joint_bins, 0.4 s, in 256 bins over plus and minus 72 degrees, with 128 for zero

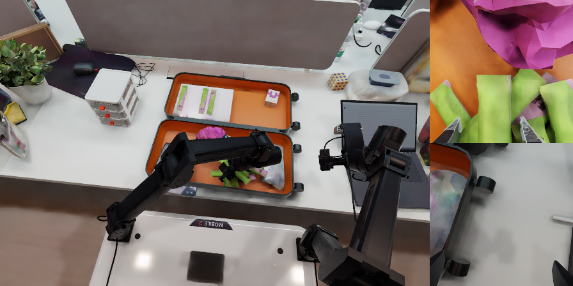R joints -24 59 59 -59 -19 -29, 252 -353 187, 56 10 -83, 17 -99 0, 88. L joints -64 139 120 -87 -28 -120, 259 -26 40, 27 41 -87, 80 -60 -4, 42. Camera -139 -3 842, 52 4 -85, 10 -99 2

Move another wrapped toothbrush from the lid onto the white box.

128 128 128 128 128 128 255 128 126 124 131 127 129 0
